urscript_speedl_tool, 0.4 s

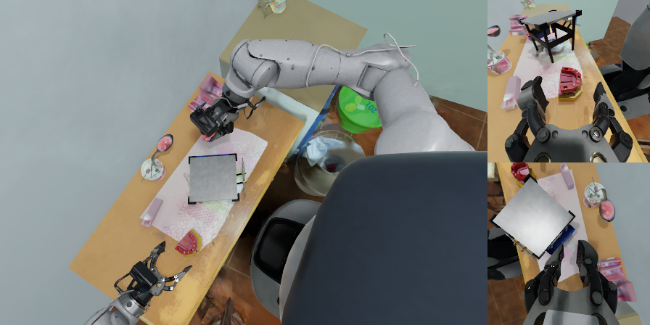R -100 714 257, -51 71 -49, -70 0 72, 24. L -193 794 -83, 62 27 74, 76 0 -64, 89. Camera 972, 0 97 24, 100 0 0

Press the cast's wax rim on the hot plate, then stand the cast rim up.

speedl(in_tool([0.000, 0.000, 0.000, 0.00, 0.00, 0.00]), a=5) # right
rq_move(205) # right
speedl(in_tool([-0.064, 0.002, 0.058, 0.02, 0.02, 0.00]), a=5) # left
rq_move(64) # left
